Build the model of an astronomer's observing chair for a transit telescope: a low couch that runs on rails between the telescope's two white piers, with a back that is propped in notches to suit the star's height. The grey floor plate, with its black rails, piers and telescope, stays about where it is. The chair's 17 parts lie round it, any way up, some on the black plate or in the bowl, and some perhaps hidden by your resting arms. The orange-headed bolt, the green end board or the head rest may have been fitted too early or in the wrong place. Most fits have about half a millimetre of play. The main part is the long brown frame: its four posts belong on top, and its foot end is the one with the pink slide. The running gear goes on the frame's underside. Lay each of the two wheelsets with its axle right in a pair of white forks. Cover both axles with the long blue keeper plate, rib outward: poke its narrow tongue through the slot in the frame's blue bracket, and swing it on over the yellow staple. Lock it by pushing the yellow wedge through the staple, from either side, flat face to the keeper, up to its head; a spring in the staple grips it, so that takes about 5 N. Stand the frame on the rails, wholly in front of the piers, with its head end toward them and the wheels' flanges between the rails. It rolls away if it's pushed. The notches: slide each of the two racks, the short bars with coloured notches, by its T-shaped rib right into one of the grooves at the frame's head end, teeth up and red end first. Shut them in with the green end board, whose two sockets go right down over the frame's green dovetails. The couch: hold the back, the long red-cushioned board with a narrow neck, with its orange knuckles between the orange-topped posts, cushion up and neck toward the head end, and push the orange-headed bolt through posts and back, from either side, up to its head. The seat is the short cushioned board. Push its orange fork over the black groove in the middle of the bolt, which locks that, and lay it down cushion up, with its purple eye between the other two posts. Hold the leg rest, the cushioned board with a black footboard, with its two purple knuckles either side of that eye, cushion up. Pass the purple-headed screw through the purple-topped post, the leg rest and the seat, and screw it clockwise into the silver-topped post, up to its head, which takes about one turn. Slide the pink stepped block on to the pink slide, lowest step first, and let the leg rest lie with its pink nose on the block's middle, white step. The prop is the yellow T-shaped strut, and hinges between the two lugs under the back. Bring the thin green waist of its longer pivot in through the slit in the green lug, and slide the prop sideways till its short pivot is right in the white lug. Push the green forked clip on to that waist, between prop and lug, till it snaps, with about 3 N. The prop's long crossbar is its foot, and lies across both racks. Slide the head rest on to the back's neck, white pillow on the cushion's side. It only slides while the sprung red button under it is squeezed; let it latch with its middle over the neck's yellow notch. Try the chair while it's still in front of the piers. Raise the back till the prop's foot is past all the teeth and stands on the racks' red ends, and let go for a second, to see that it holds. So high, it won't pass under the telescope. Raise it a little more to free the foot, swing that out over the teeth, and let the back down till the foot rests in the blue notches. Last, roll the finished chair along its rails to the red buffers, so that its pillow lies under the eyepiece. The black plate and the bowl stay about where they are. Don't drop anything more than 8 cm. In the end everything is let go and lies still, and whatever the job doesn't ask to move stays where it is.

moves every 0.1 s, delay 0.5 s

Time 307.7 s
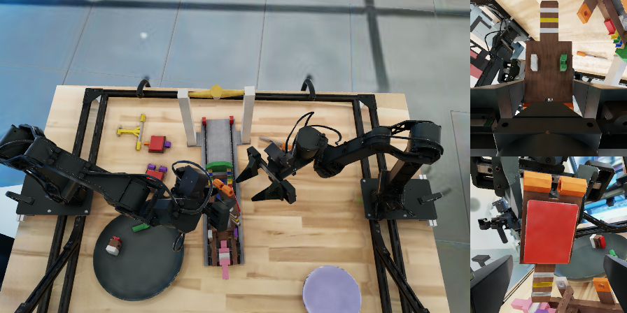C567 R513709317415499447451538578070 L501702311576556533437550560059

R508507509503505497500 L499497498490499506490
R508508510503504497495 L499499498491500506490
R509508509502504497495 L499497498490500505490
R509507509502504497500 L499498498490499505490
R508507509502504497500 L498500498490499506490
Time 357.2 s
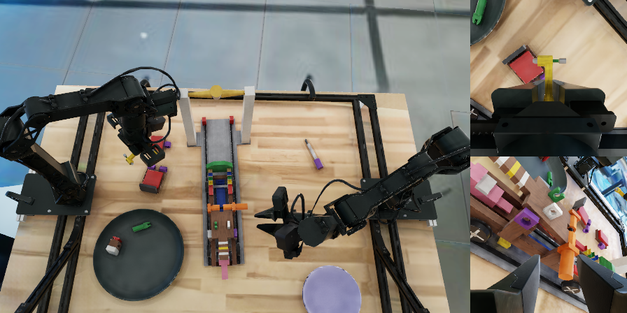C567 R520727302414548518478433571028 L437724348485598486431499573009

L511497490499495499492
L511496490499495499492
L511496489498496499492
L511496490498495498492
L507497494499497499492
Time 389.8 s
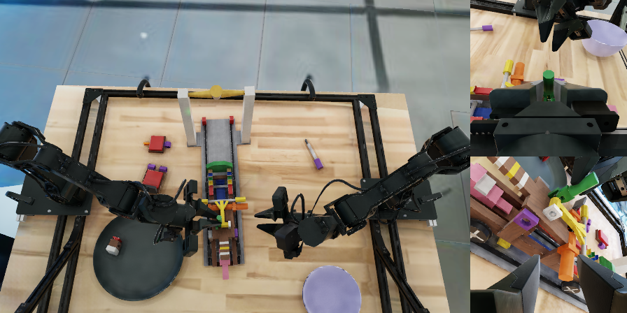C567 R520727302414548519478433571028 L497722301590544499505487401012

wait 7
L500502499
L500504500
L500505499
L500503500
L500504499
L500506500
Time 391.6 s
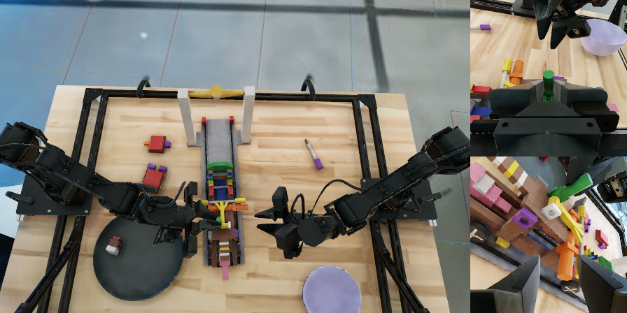C567 R520727302414548519478433571028 L497724301590544498505486401013

L500502500
L500501500500499501514
L500502501500500501514
L500502501500500501511
hold
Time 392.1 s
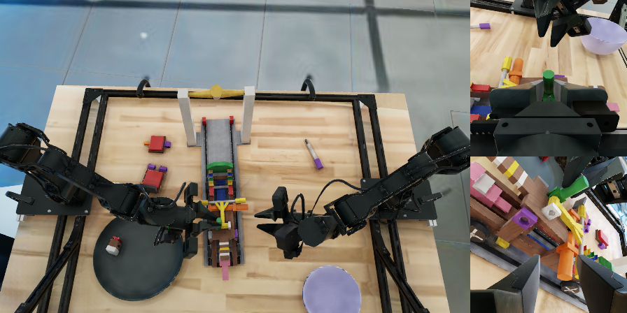C567 R520727302414548519478433571028 L497724300590544498505486401013

hold
hold
L501498500
hold
hold
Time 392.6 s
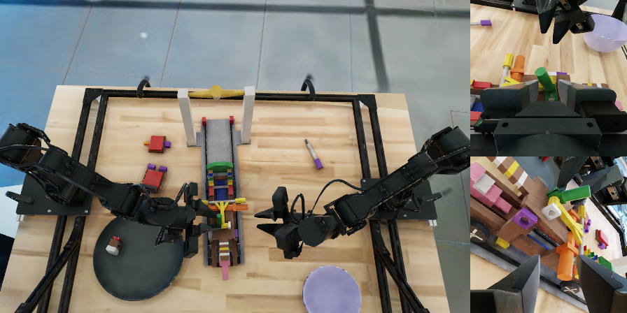C567 R520727302414548518478433571028 L497726301589545499505487401025

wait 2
R499501499498500501500 L495498499
R499502499496500502500 L490496500
R499503498495500502500 L488494500
R499503499494500501500 L489494500
R499502499494500501500 L489494501498498499500
R500503499495500502500 L488495501497498499500
R500502498495500502500 L489497502492496498500
R499502499494501502500 L491498502488494497500
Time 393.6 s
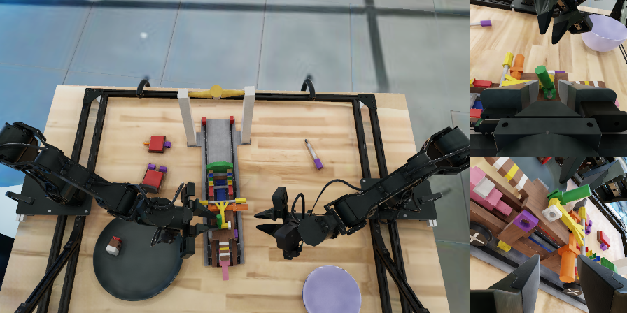C567 R520727301413546517479435574028 L494724301589545498505487401025

R499503498494501501500 L494500503485491497500
R499503499494501502500 L496501503483491496500
R499502499495500502500 L497501504482490496500
R499503499495500502500 L497502504482490496500
R499502498494500502500 L496503504482490496500
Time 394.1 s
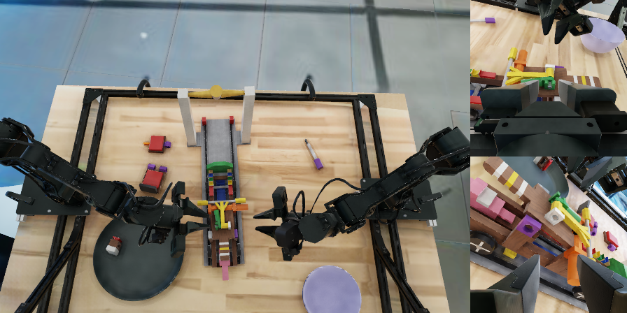C567 R519728300412545512482442580028 L489722301590543499510477403025

R500502498494500501500 L497502504482490495500
R499502499494501501500 L496503504482490496500
R499503498495501502500 L496502504482490496500
R499502499495500502500 L496503504482491496500
R499502499494500502500 L497504504482491496500
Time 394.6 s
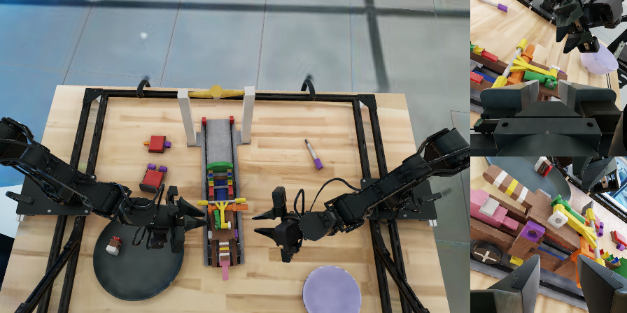C567 R518729300410543509485450585028 L487723303592538503524449418025

R499502499494500502505 L497503504482490496500
R499502498494501502505 L496502504482490496500
R499502498495500502500 L496502504482490496500
R499502498494500502500 L496503503482490496500
R500502498494500502500 L497503504482490496500
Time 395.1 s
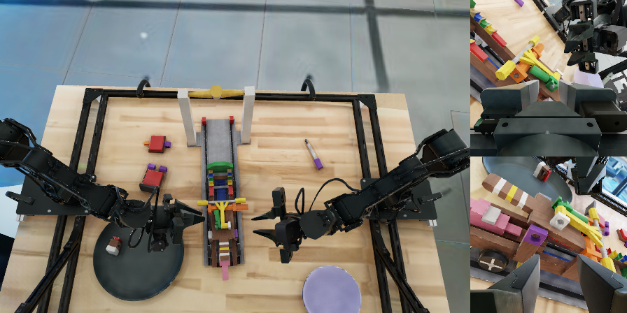C567 R518730299409541506487458590028 L485724305594534509532425443025

R500502498494500502500 L496503504482491496500
R499503498495500501500 L497502504481490496505
R499503499495501501500 L496503504481490496505
R499501498494501502500 L497502503482490496500
R499502498494500502500 L496503504482490496500
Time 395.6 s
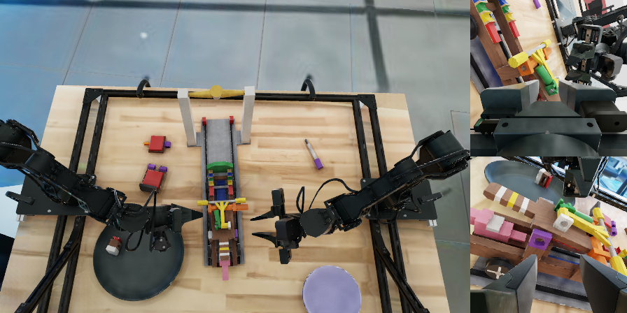C567 R517730298407538502489467594033 L484725307594532515535410475025

R499502499495500502500 L496503504482490496500
R499502498495500502500 L497503504482490496500
R499502498494500502500 L497503504482490496500
R499502499494500502500 L497502503483491496500
R500502499497500501500 L497502501489495498500
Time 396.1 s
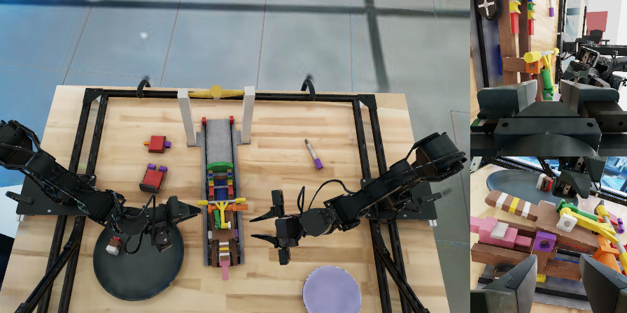C567 R516731297406535500491476597033 L482727309592532522531405511029

R500501499497500501505 L498501502490494498500
R500502499496500501505 L498501503487493497500
R500502499496500501500 L498501502488494497500
R499500499496501501500 L498501503488494497500
R500502499496501501500 L497501503486492497500
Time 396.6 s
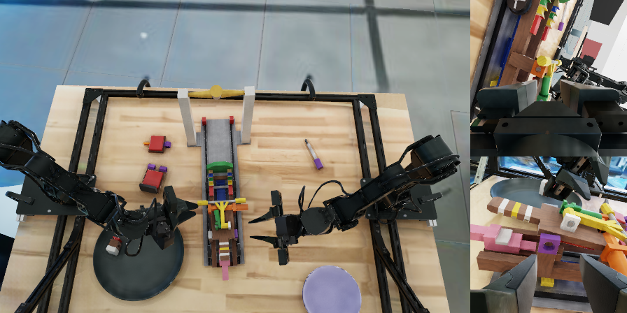C567 R516732297405532497492484598033 L480728311590535527522411541029

R500501499497500501500 L497501502489493497500
R500502499497500501500 L498501501489494497500
R499502499495500501500 L498502503486493497500
R500501499496500501500 L498502502488494497500
R500501499496500501500 L498501502489494497500
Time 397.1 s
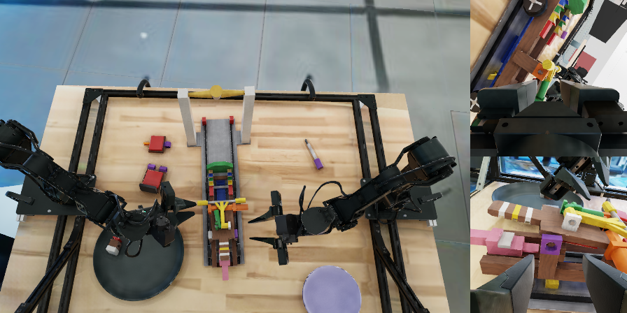C567 R515733296405530497493490599037 L479729312588537530512421561029

R500503498496500501500 L498501502487493497500
R499502499497500501500 L498501502489494497500
L499500501495497498500
hold
hold
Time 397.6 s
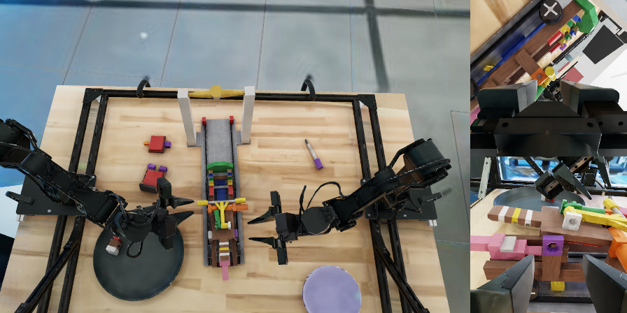C567 R515733296404527495494496600037 L478730313586540532502434575029

hold
R497501500 L503501502
R494502500 L506501502
R493501499 L506503503
R493501498 L506503502
